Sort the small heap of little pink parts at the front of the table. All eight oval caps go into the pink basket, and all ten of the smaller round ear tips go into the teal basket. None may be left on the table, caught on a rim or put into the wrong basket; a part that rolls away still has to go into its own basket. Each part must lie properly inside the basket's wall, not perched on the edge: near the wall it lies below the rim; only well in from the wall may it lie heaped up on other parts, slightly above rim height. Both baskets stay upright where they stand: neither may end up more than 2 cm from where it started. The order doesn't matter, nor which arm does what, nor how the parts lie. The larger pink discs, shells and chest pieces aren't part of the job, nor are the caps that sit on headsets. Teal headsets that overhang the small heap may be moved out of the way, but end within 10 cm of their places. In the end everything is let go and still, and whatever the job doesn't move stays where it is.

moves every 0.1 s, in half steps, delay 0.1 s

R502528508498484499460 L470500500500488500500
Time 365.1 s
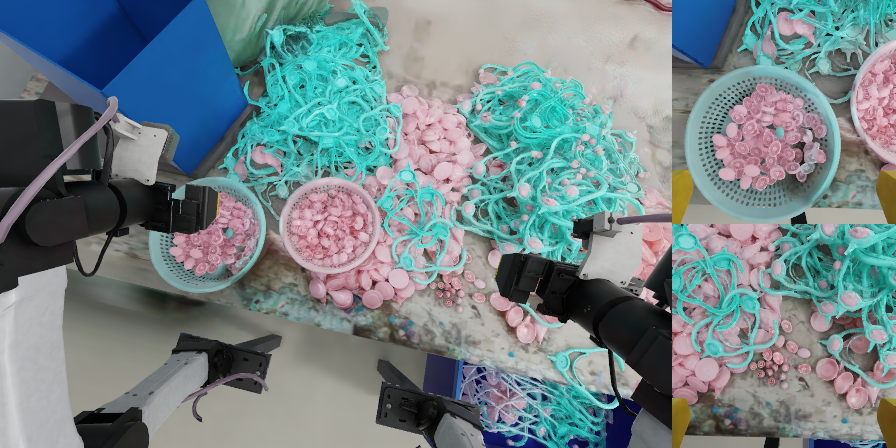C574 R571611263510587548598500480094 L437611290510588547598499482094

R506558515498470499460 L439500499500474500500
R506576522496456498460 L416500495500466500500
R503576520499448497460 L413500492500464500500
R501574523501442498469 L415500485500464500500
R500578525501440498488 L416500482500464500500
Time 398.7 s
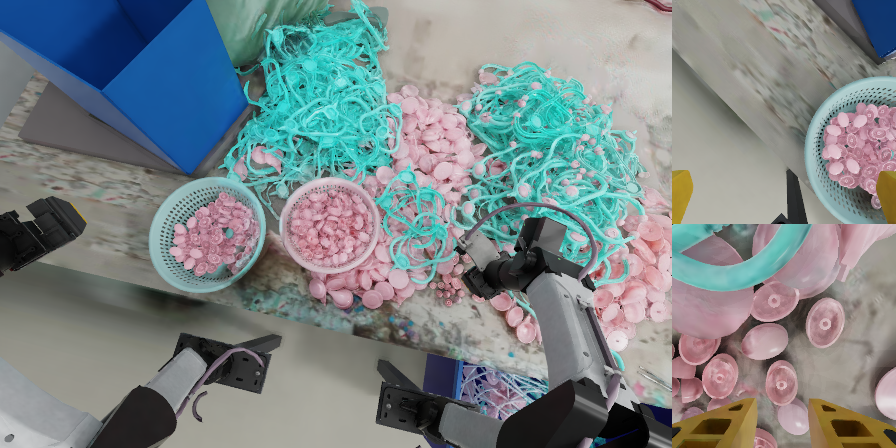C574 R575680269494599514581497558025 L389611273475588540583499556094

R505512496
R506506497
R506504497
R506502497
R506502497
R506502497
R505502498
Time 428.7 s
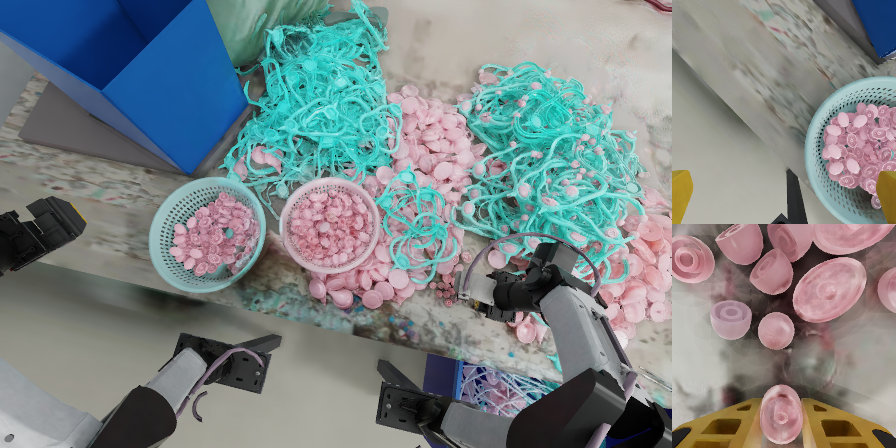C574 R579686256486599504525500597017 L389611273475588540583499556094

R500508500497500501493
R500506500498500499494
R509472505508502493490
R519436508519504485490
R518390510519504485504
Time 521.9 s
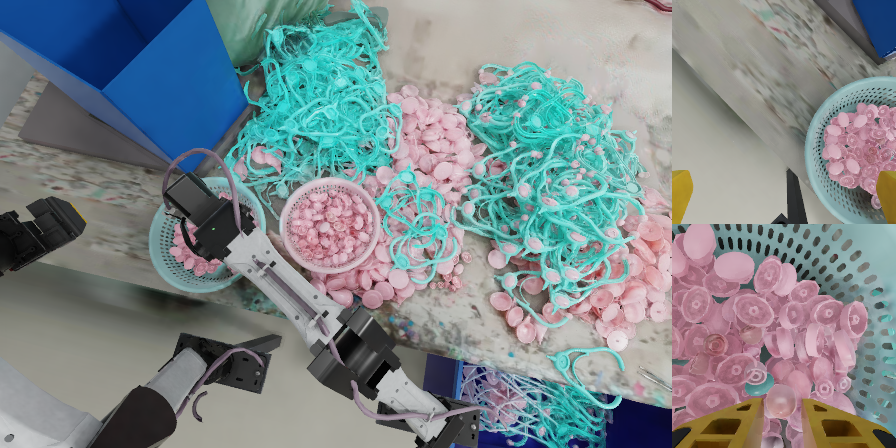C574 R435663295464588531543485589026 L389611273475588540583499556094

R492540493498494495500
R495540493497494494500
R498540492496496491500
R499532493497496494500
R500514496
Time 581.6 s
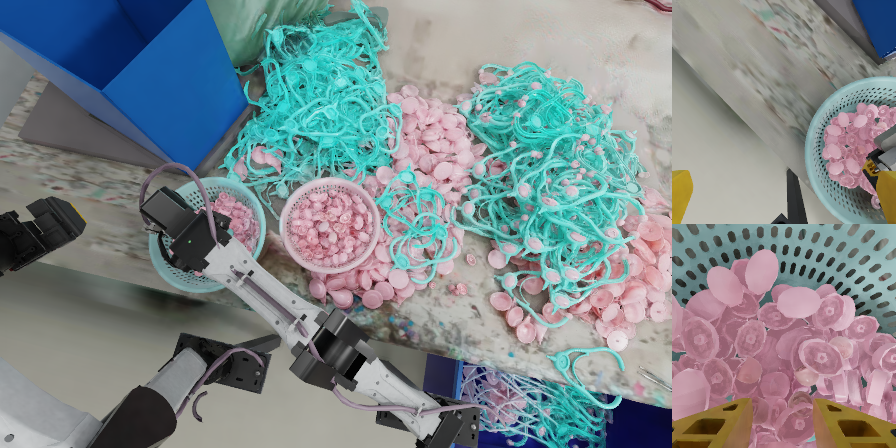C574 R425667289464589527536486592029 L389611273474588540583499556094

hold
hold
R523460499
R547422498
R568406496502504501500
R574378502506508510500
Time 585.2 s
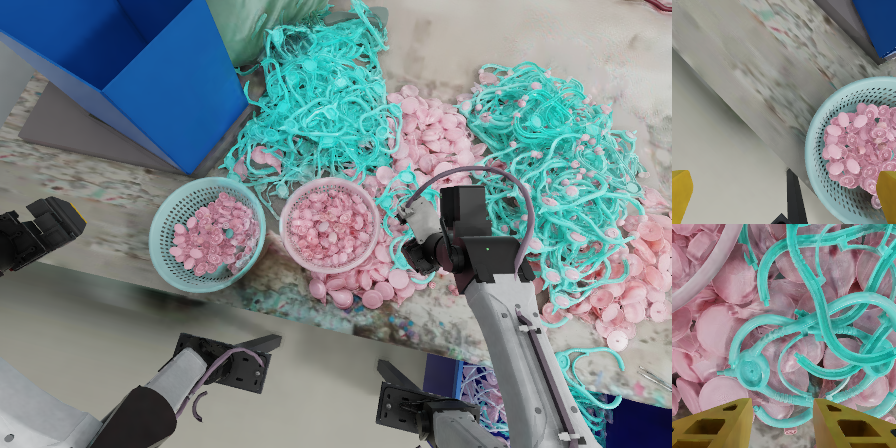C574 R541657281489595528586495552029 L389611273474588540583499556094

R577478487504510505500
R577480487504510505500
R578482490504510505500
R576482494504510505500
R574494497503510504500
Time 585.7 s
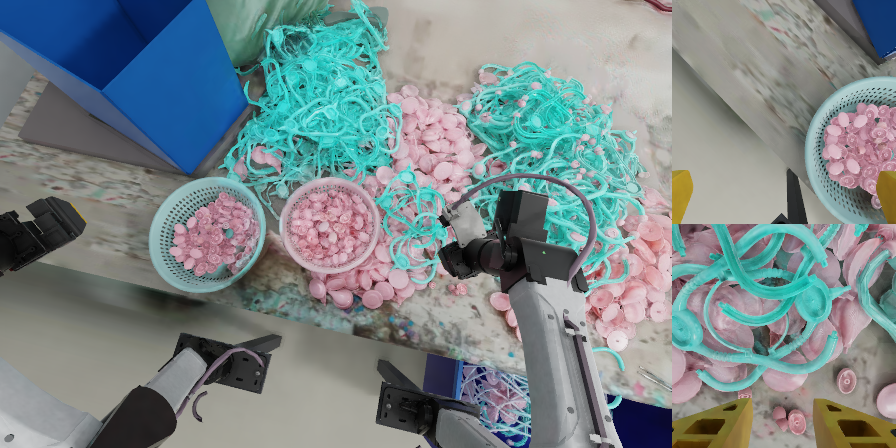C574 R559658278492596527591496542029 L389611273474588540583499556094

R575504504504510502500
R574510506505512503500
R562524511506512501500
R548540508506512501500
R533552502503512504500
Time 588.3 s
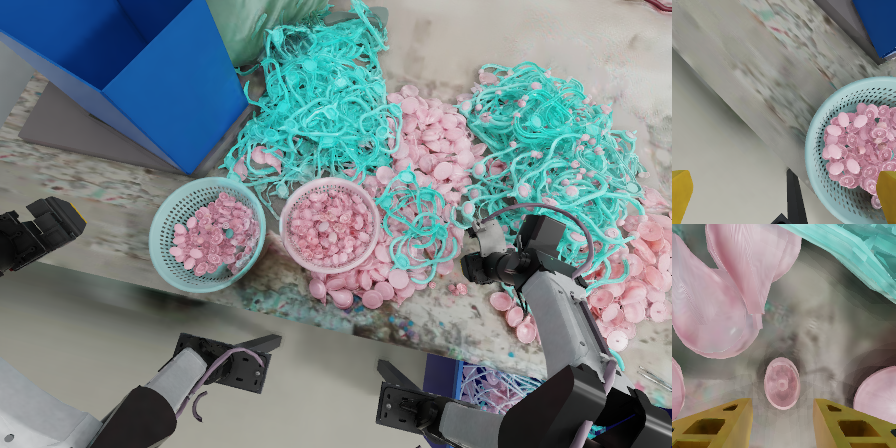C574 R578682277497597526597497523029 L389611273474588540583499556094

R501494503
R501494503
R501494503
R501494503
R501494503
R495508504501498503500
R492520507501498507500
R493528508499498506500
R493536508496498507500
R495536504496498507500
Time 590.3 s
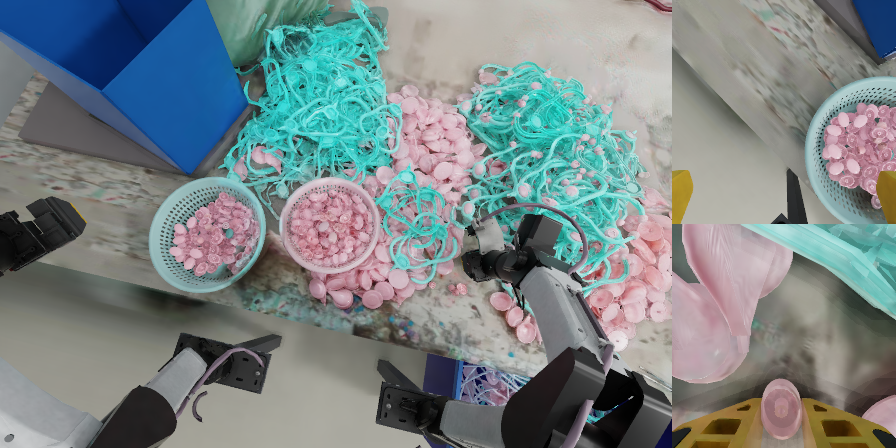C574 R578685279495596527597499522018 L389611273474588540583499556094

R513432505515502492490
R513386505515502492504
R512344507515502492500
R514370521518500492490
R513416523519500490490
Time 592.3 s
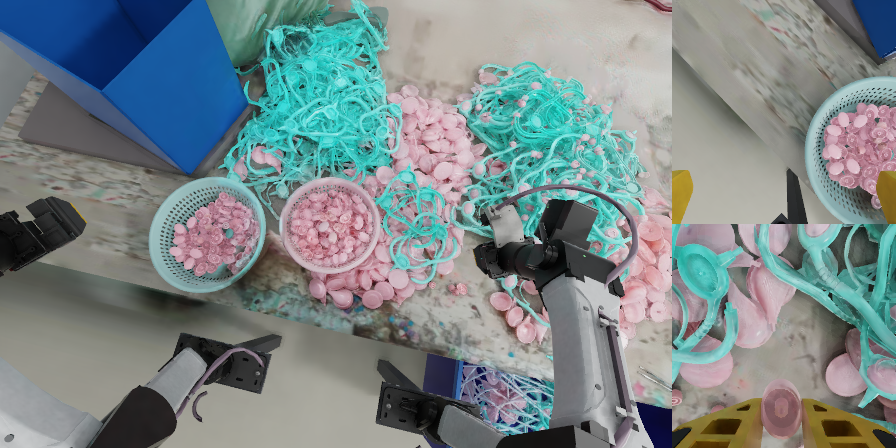C574 R572659281496595532595494530018 L389611273474588540583499556094

R416474520500480496490
R414490515496484495504
R414494515496484495500
R414496515496484495490
R414500515495484497490
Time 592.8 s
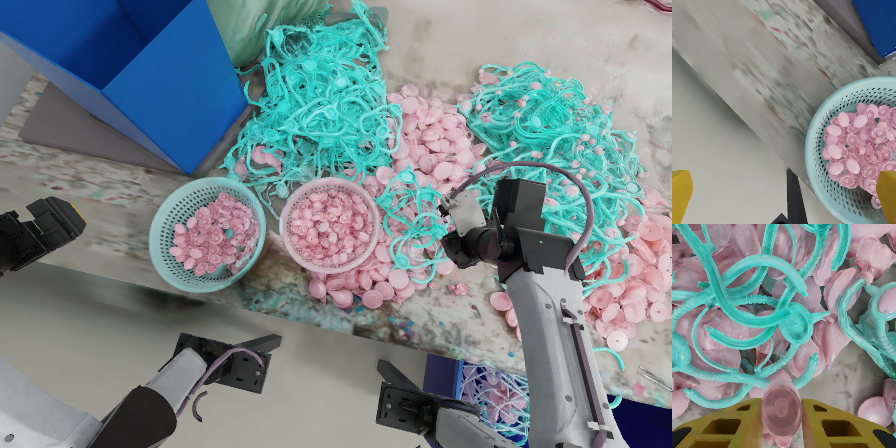C574 R553655285494595531588491546018 L389611273474588540583499556094

R414504517495486497504
R414512517493486496500
R414520515490486497490
R414524515489486496490
R414522515489484496504
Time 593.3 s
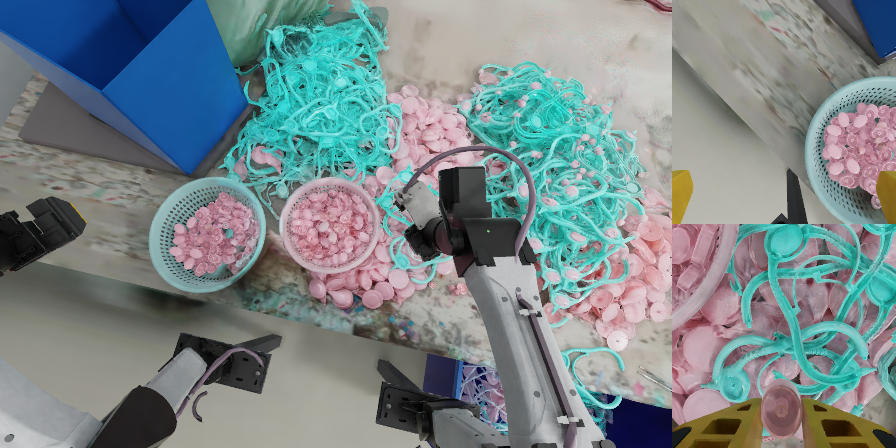C574 R535653288491595530580489558018 L389611273474588540583499556094

R412520516491484495500
R413520514491484495490
R413522514489484494490
R414524515489484494504
R414524517490484493500
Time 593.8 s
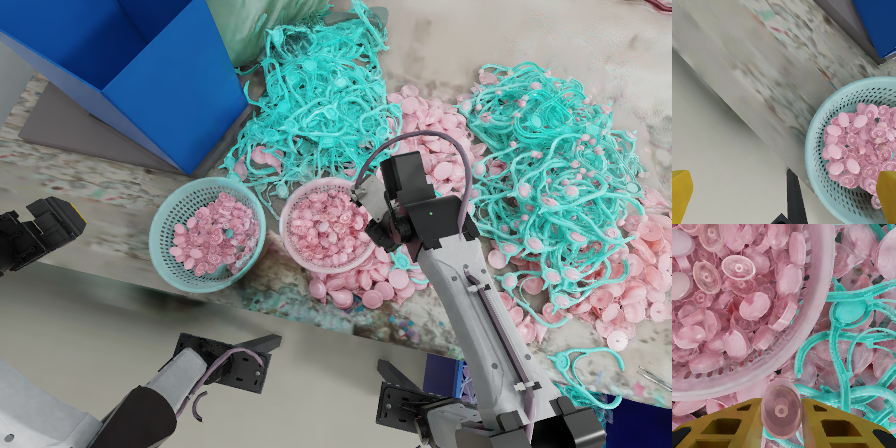C574 R517653292489596526571489570018 L389611273474588540583499556094

R413524514492484493490
R413530514492484493490
R414538512490482493504
R414544512490482493500
R424560511490482493490
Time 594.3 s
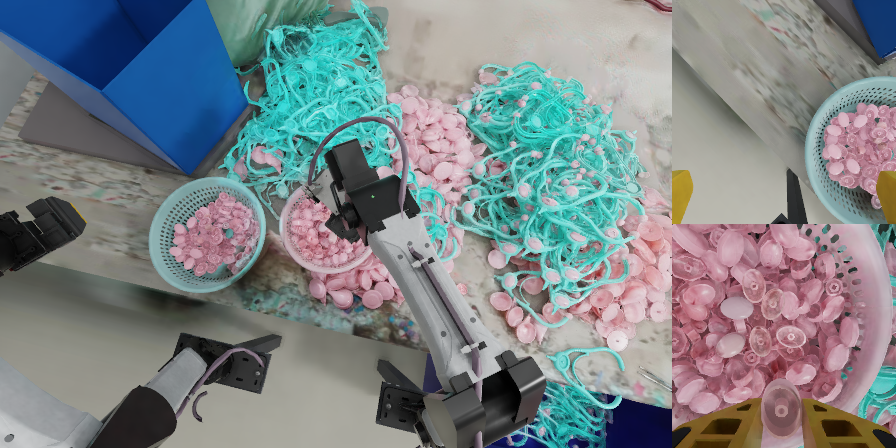C574 R500654296488597523560488579018 L389611273474588540583499556094

R437568507490484493490
R452572504491486491504
R460566506495486493500
R467554502497488494490
R474548502496488495490
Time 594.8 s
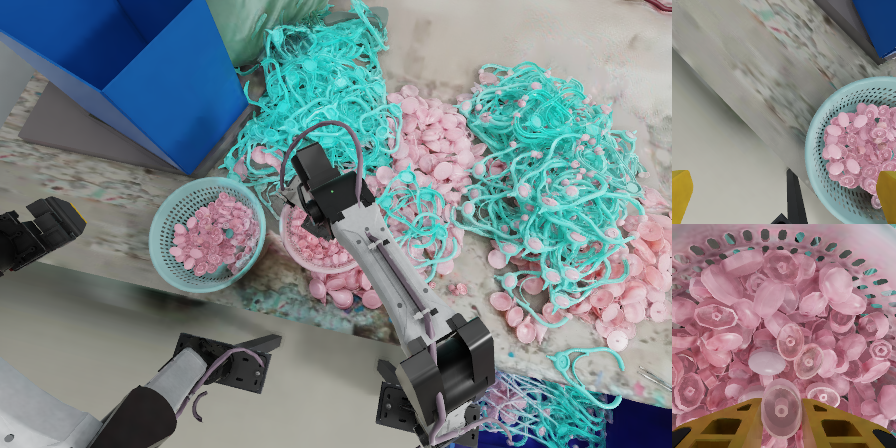C574 R491663297489597520553489584018 L389611273474588540583499556094

R479548500494490494504
R482550499494490494500
R480548498496492495490
R481546497496492495490
R483548493494492494504
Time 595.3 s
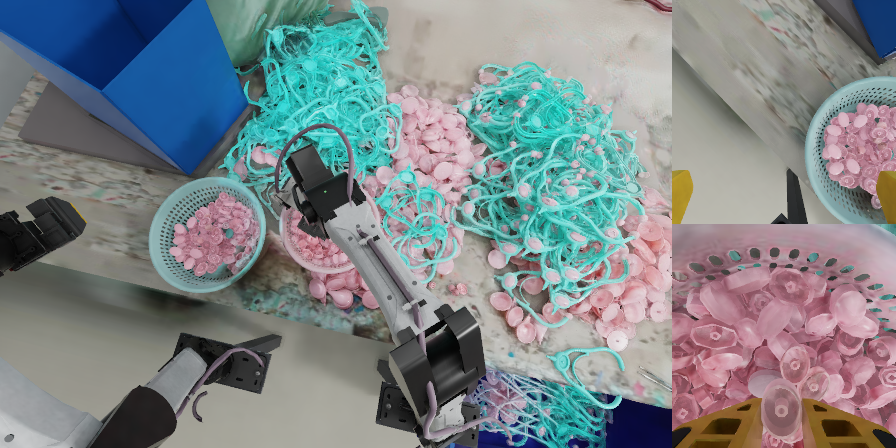C574 R488665298488597521550488586018 L389611273474588540583499556094

R487554491492492493500
R489552492492492493490
R491548488492494493514
R493544487491496495512
R493544487491496495508
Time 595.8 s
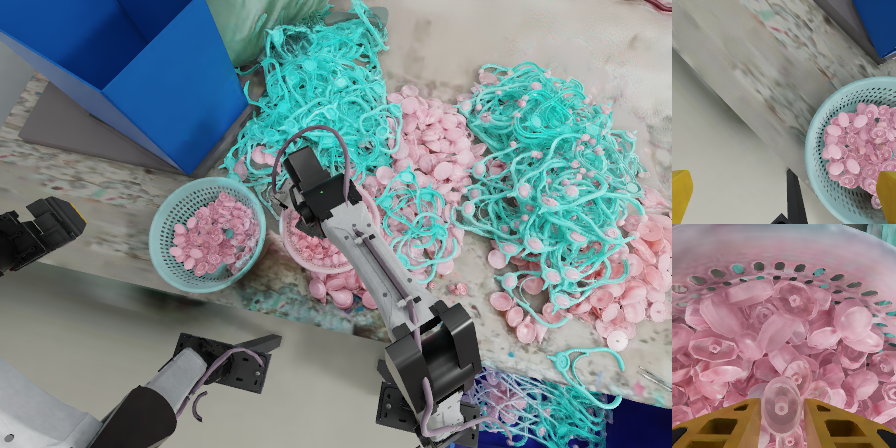C574 R487667299488597521548488587025 L389611273474588540583499556094

R493544487491496495500
R494542485489496494500
R497538485491496495500
R498524487493498496500
R501512494
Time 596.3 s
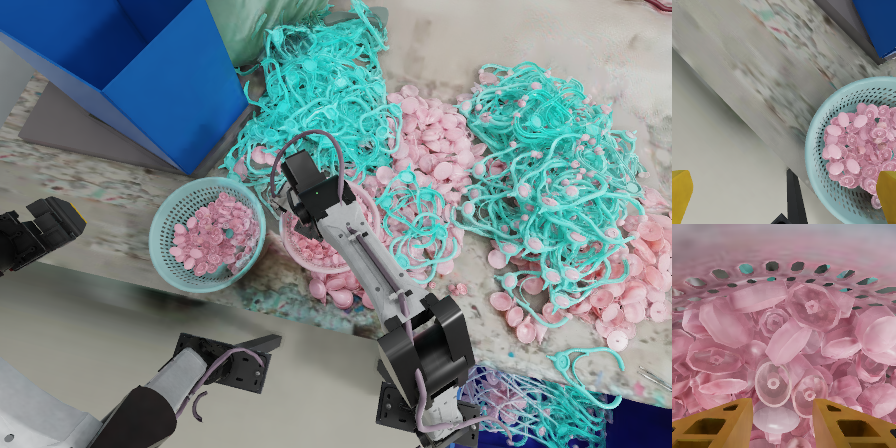C574 R487671298490598517547489588029 L389611273474588540583499556094

R501504498
hold
hold
hold
R516460491500500500492
R533418481502502501492
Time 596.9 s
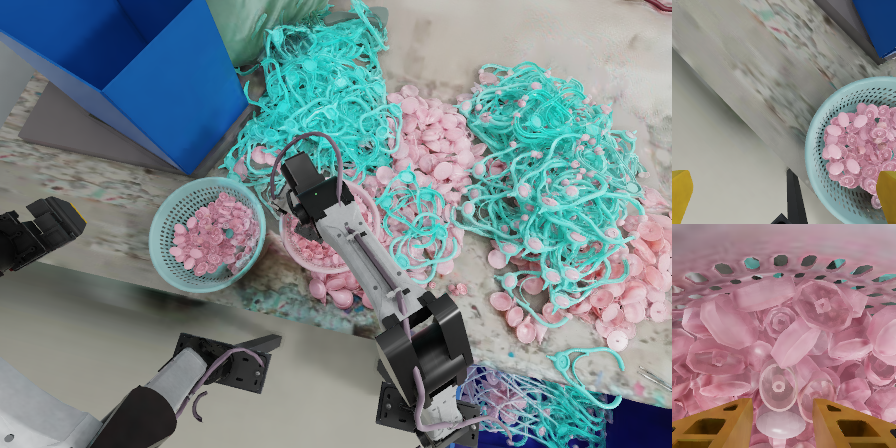C574 R487672297491598516546490588027 L389611273474588540583499556094

R558394477508504507500
R573370478519508515500
R589388474520510518500
R589424466514508517500
R577458462510506515500
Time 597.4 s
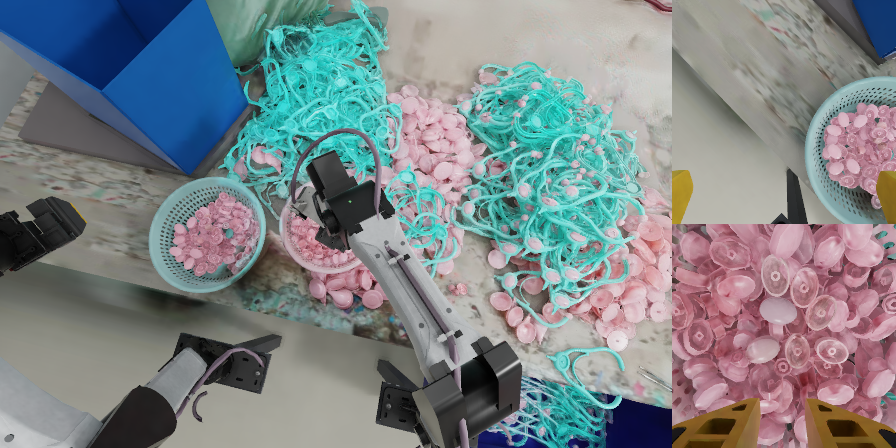C574 R502657289489598518550490586022 L389611273474588540583499556094

R573474462508504514500
R574474460510504515500
R575472463513504514500
R573474462513504514500
R573478462513502514500
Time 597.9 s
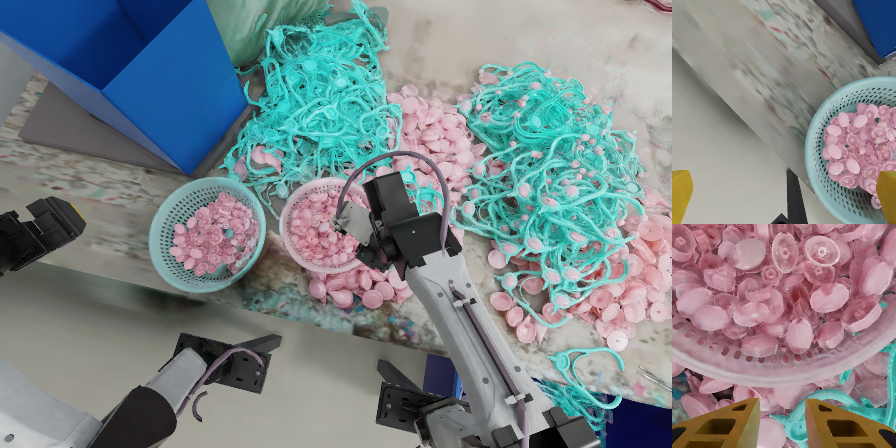C574 R518657280485597521555491583022 L389611273474588540583499556094

R571480461511502513500
R570480463511502513500
R570480463513502514500
R570482463513502514500
R568486462513500514500
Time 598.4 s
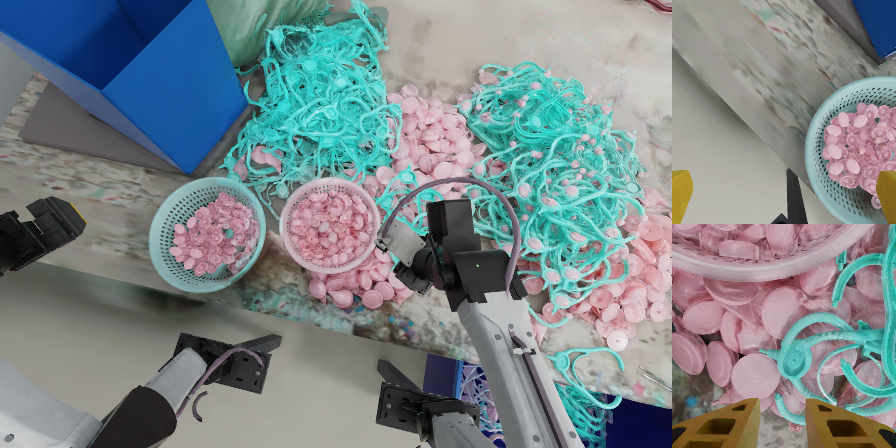C574 R533657272481595524560492579022 L389611273474588540583499556094

R566490463514498512500
R565494460514498512500
R559508462514498512500
R555522466514498512500
R548530469514496512500
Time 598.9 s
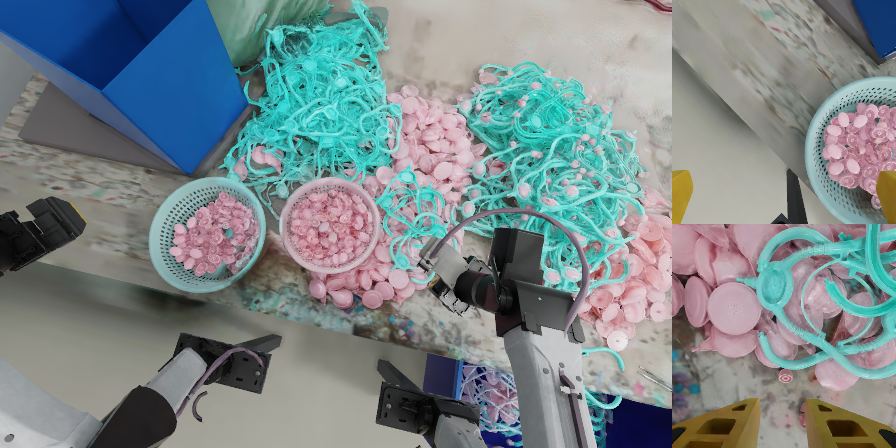C574 R549659264477593528565494575022 L389611273474588540583499556094

R533544481515498510500
R515550492515498510500
R505552496512498511500
R502544496508500511500
R496538498507500508500
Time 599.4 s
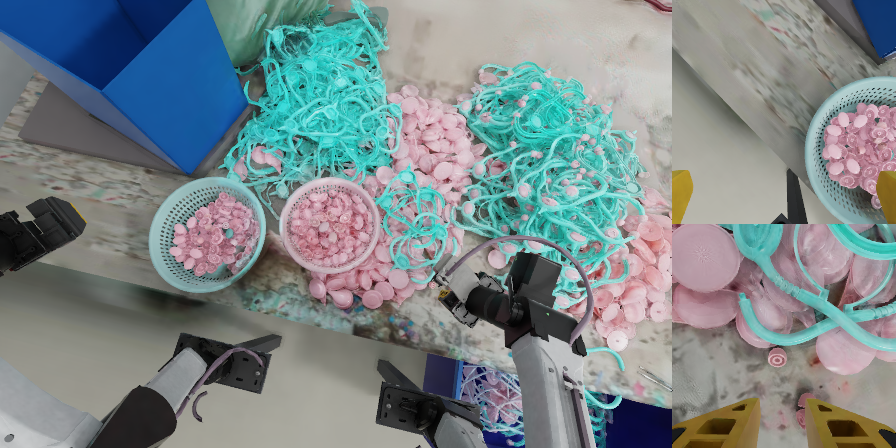C574 R556672261472590533567493574022 L389611273474588540583499556094

R495528502505500507500
R495522502505502507500
R495520502503502506500
R495516502504502505500
R496514503504502505500
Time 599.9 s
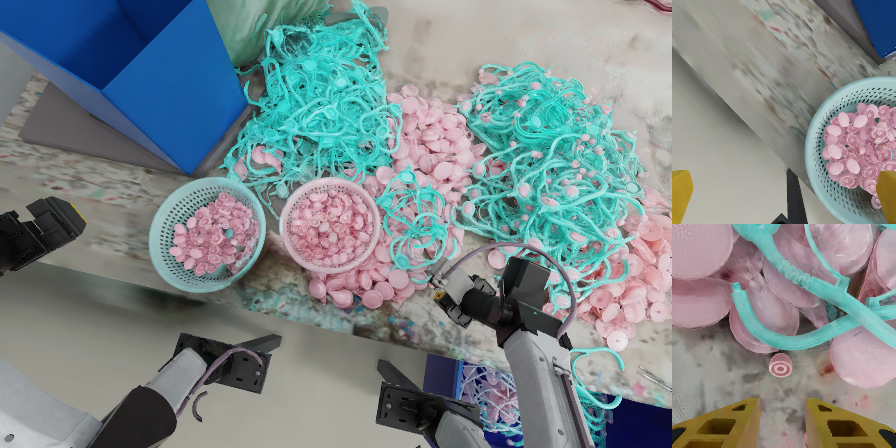C574 R556678261471590534566493575022 L389611273474588540583499556094

R496512503504502505500
R495512502503502506500
R495510502503502506500
R495504502503504506500
R496498503504502505500
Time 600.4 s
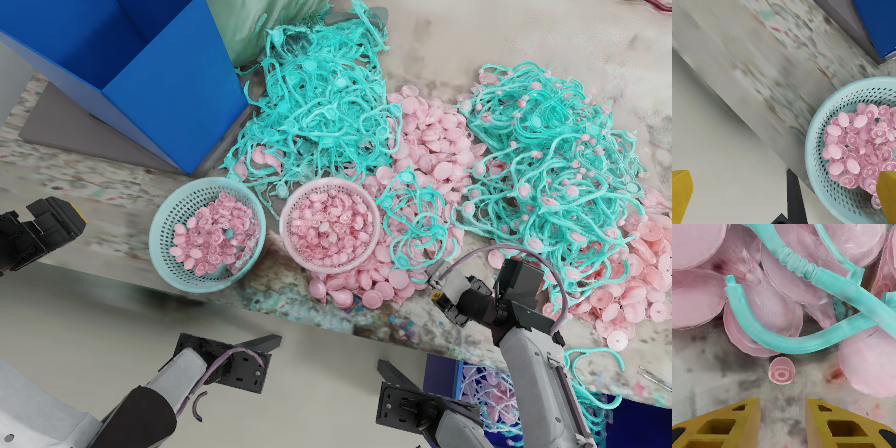C574 R556681261471589534566493575022 L389611273474588540583499556094

R496496503504502505500
R498494504504502505500
R495494504504504505500
R498496504
R499496502
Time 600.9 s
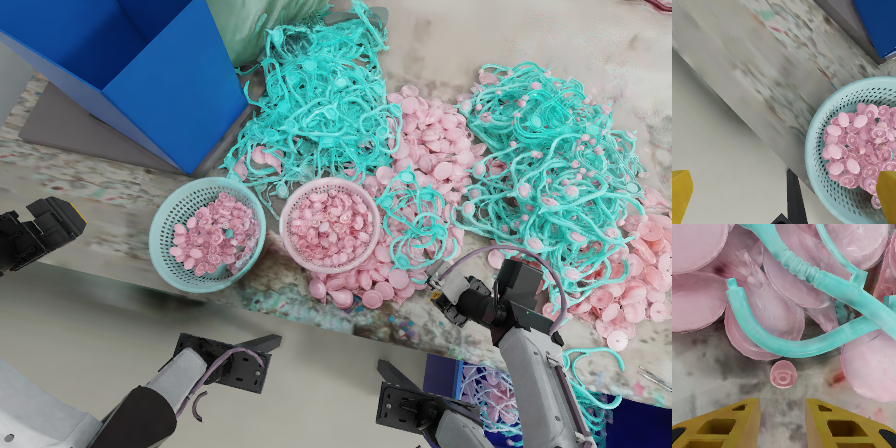C574 R555681261470589535566493575022 L389611273474588540583499556094

R501494503
R504494502
R504496502
R502496501
hold
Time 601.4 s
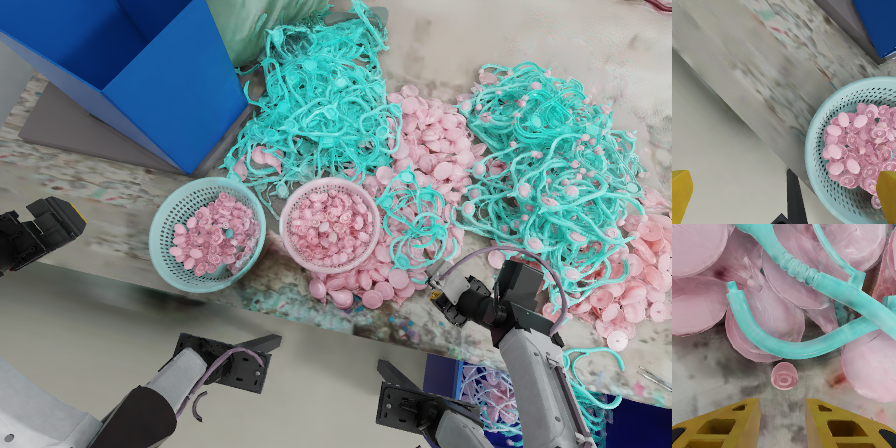C574 R555681261469588536567494574021 L389611273474588540583499556094

hold
hold
hold
R486510504499496511500
R473518508499494522500
R478530511497494521500
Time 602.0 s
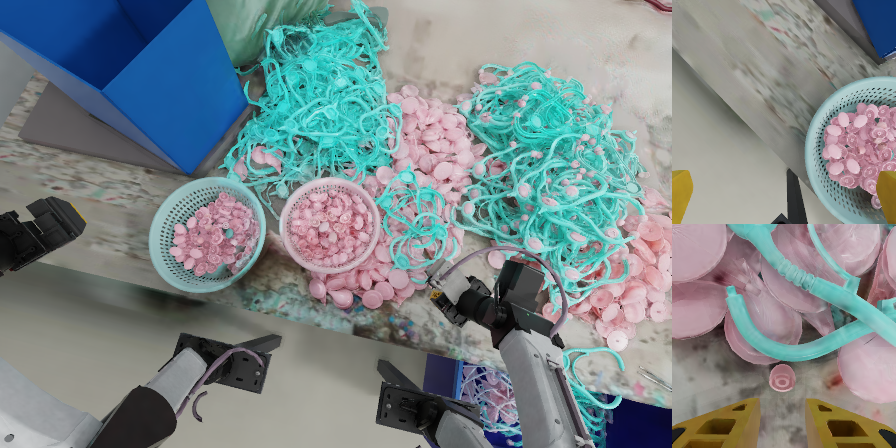C574 R554681262466587537567495574021 L389611273474588540583499556094

R487534511497496514500
R495528509498498508500
R497522505497498505500
R496516500495498504500
R496512498
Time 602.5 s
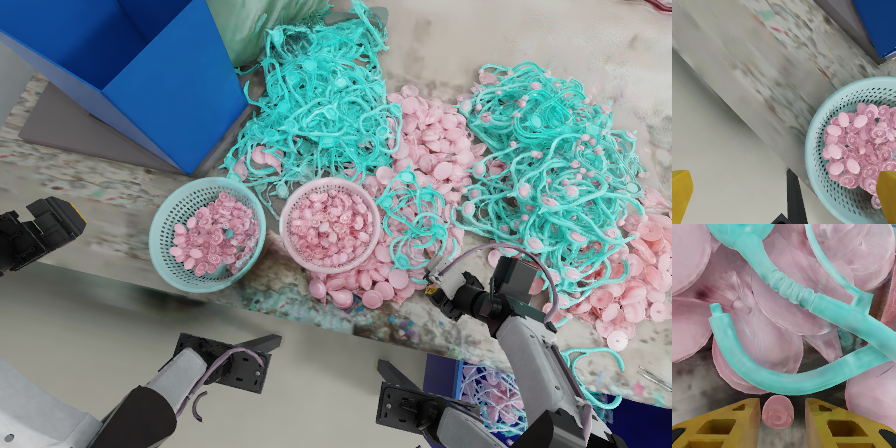C574 R553685264461585536567499574021 L389611273474588540583499556094

R498508499496498503487
R498508499496498503487
R498508499497498501495
R498508499
R499508497
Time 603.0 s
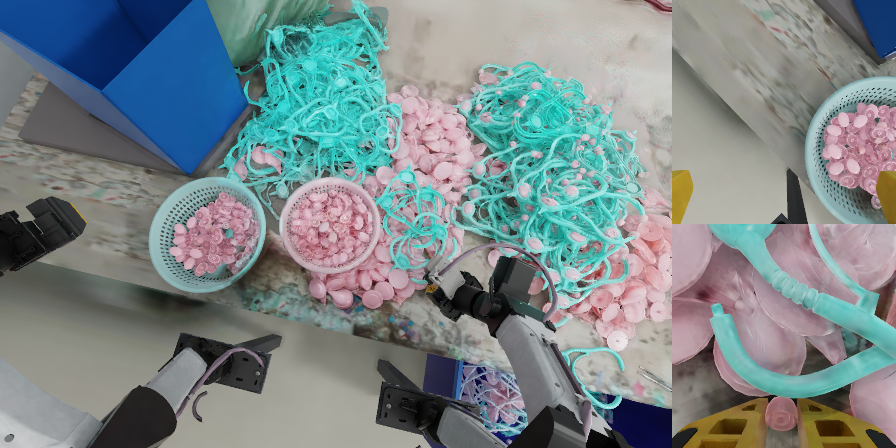C574 R552685264460585536567500574013 L389611273474588540583499556094

R501508498
R511494497501502498505
R522480498505506496500
R527460483506512494500
R530440473507516492500
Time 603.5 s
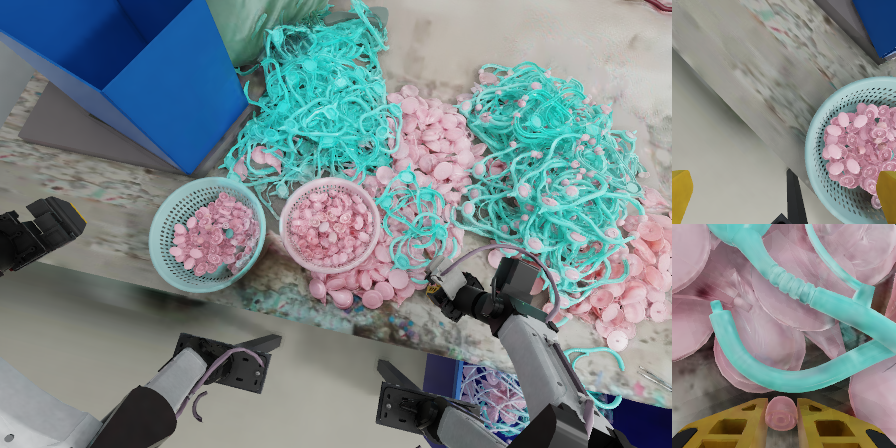C574 R554685262460584536569502572013 L389611273474588540583499556094

R522398485509510491500
R514372496507504492500
R515398515512502491500
R521436525516502488500
R510474510508500493500
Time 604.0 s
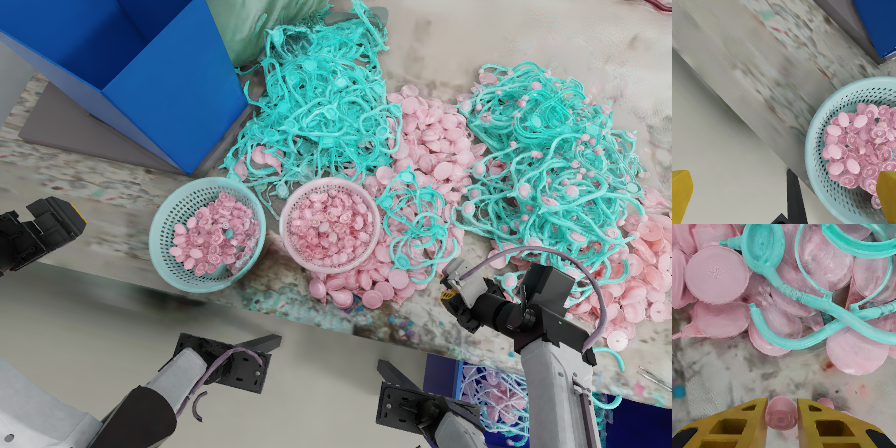C574 R556668260463584539572500569013 L389611273474588540583499556094

R509482505505500496500
R508482507505500496500
R510482507506500494500
R508484507506500494500
R504488505505500496500
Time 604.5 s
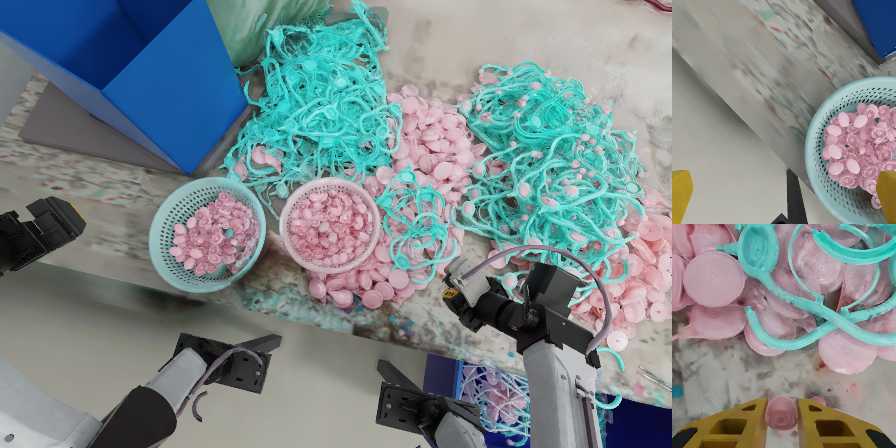C574 R556667260464584540572499569013 L389611273474588540583499556094

R504492502
R502496501
hold
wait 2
R467470507497502501500
R434442512496504503500
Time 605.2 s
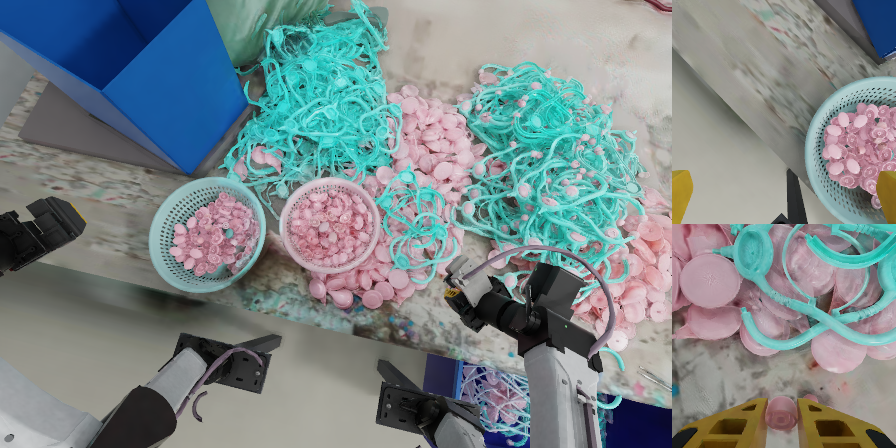C574 R556665260465585540572497569013 L389611273474588540583499556094

R414438519496506503500
R416454520495512504500
R419476515487516507500
R422490514487518507500
R420494518490518506500
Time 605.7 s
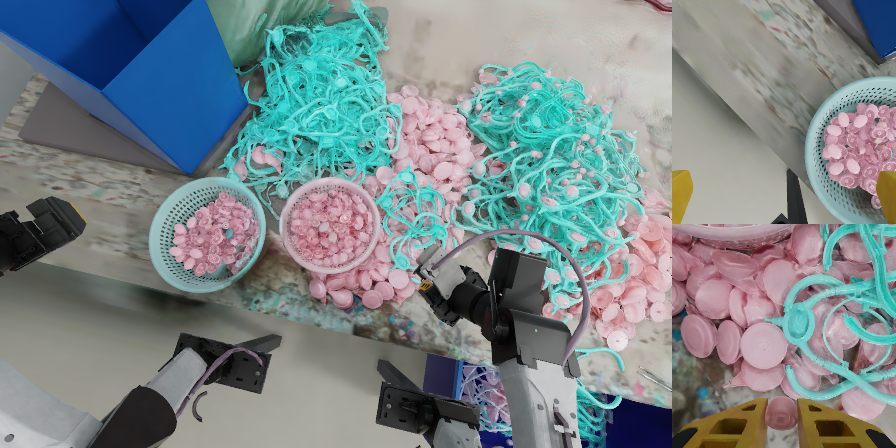C574 R538655264464585538570498571013 L389611273474588540583499556094

R420498518491518504500
R420500518491518504500
R421502521491518504500
R420508522489518503500
R420512522487518502500
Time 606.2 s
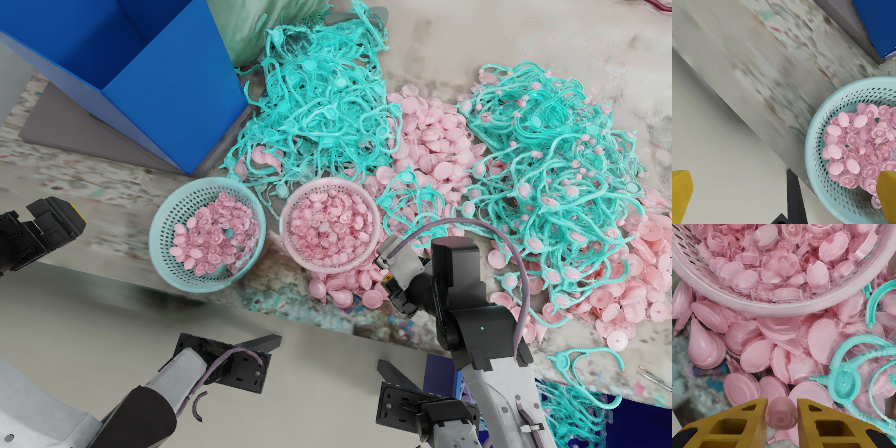C574 R522654267463585538572500570013 L389611273474588540583499556094

R420512522490518501500
R420510522490518501500
R418510521490518501500
R417510523492516502500
R417510523492516502500
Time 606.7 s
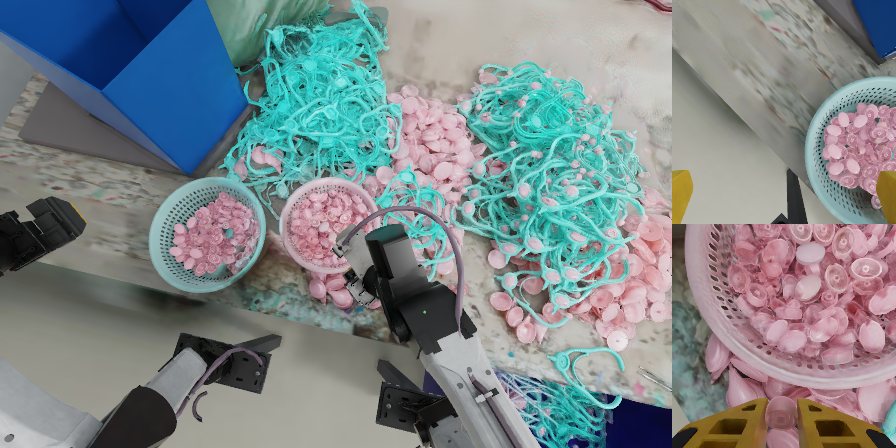C574 R502654271463586535574505567013 L389611273474588540583499556094

R415510522493516501500
R415510522493514501500
R414510524493514501500
R414510524495514502500
R412512520495514502500
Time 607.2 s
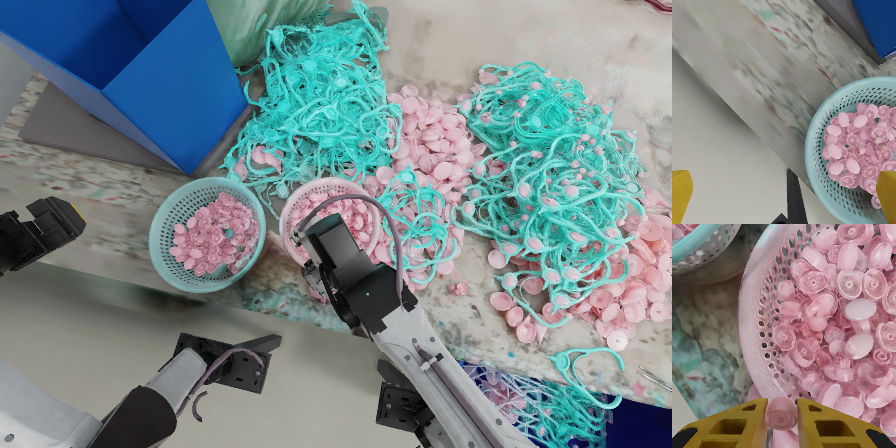C574 R486654274464587533576508564013 L389611273474588540583499556094

R413514519493512501500
R412516520493512501500
R413518519494512499500
R413520514492512498500
R413520514492510498500
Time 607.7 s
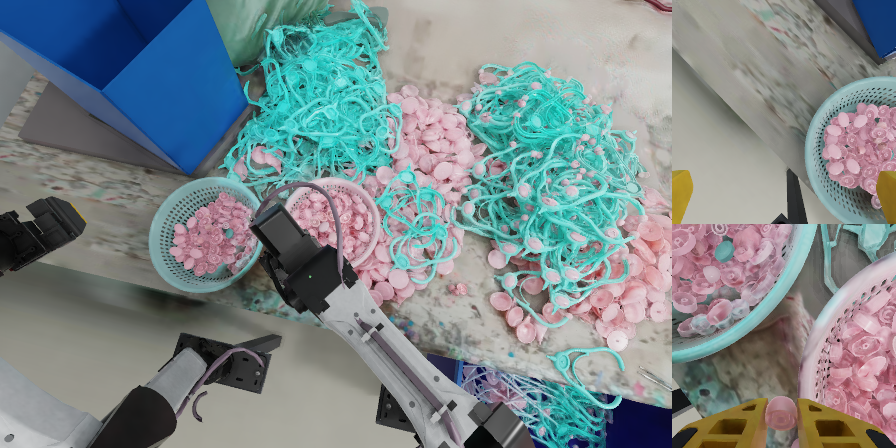C574 R466653279463587532578511561013 L389611273474588540583499556094

R412520516494510499500
R412522516494510499500
R411530513494510499500
R411536513494510499500
R416540511492510498500
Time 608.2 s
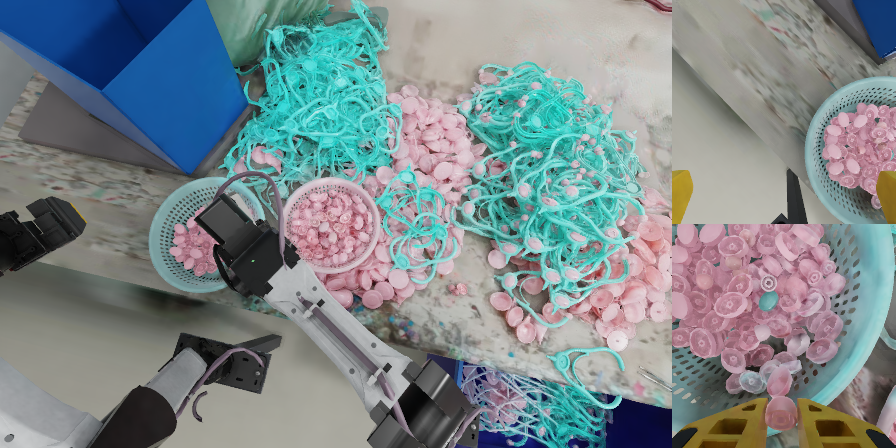C574 R448654283463588530580514559013 L389611273474588540583499556094

R442538507495510497500
R454546505495508497500
R464552503495508497500
R465556501495506497500
R467560498496506495500
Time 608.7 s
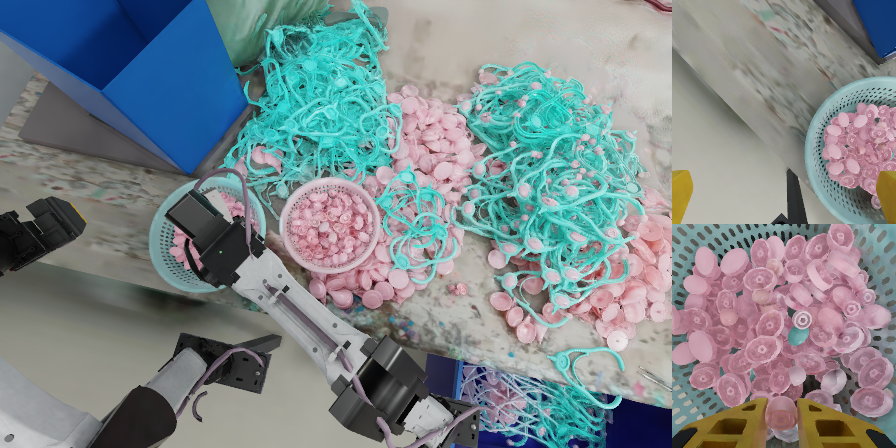C574 R439658285463588529581516556013 L389611273474588540583499556094

R468552496497504496500
R470544500
R473538499
R475538500
R478538499499504497500
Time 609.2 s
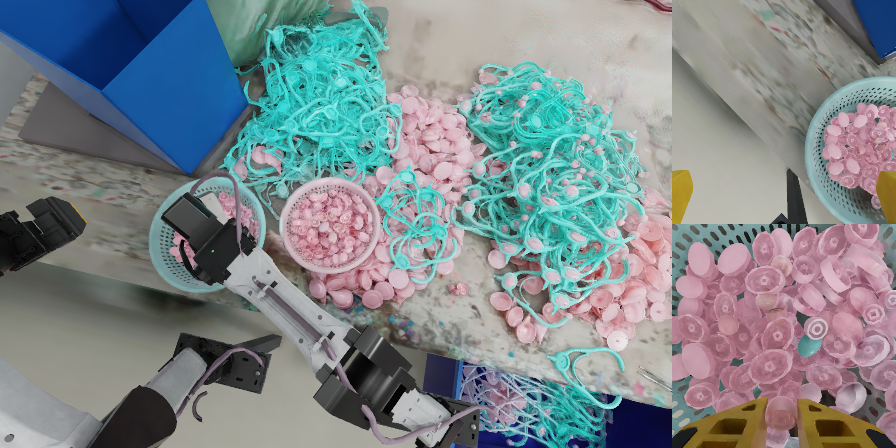C574 R436662285463589528582516556013 L389611273474588540583499556094

R479540497496504498500
R481542497496506498500
R484538496496504498521
R485536494497504496521
R485532494499502497512
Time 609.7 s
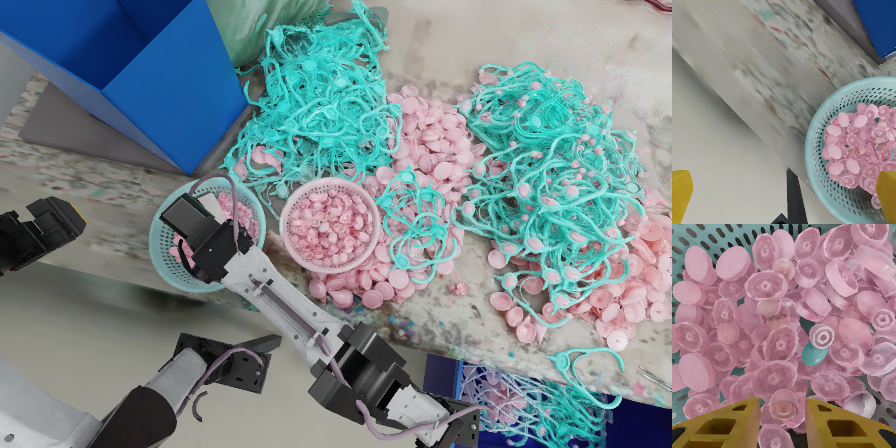C574 R435664286464589528582517554027 L389611273474588540583499556094

R486532492
R488532493
R490534493
R495532493
R497522496
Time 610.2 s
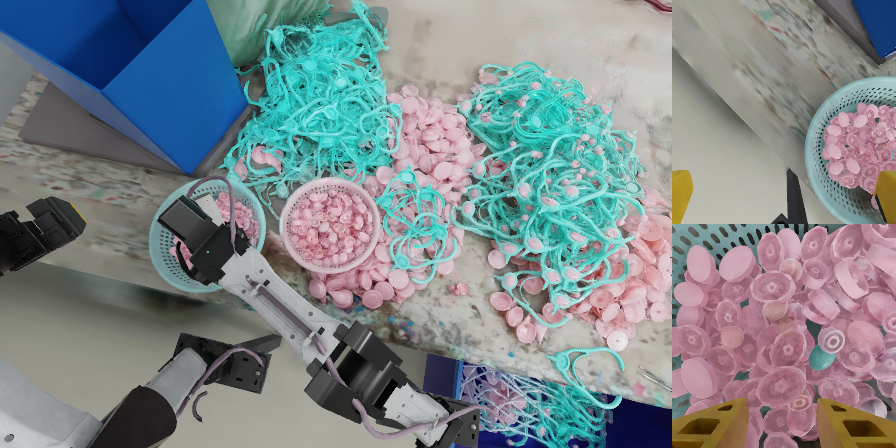C574 R433666285464589528582517554033 L389611273474588540583499556094

R503510499
R503506499
R503506499
R504506497
R504506497
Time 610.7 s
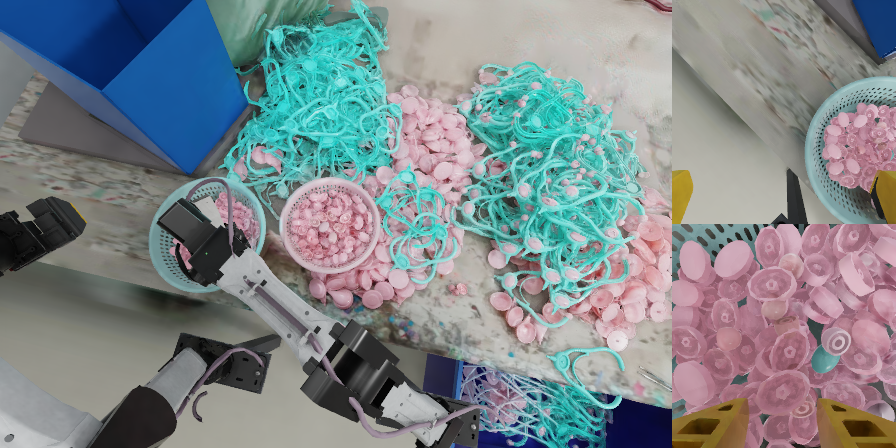C574 R432667285464589529583516554033 L389611273474588540583499556094

R504506497
hold
hold
hold
R522460496
R542422493
